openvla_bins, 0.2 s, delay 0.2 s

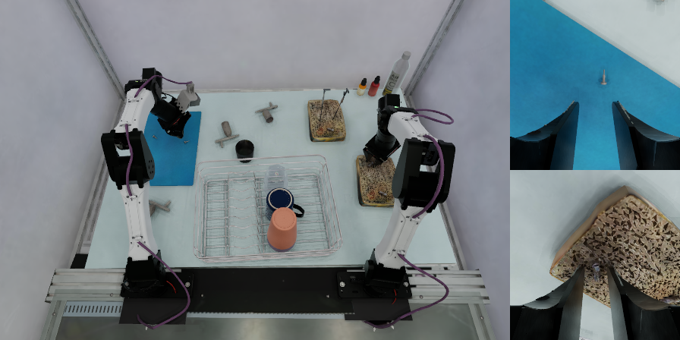R 397 -31 1063, 23 35 91, 63 66 -42, 23. L -269 -140 1120, 42 25 87, 52 72 -46, 35. Camera 952, -3 -51 -86

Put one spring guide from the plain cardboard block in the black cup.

128 121 115 127 128 127 0 128 129 129 126 127 128 101
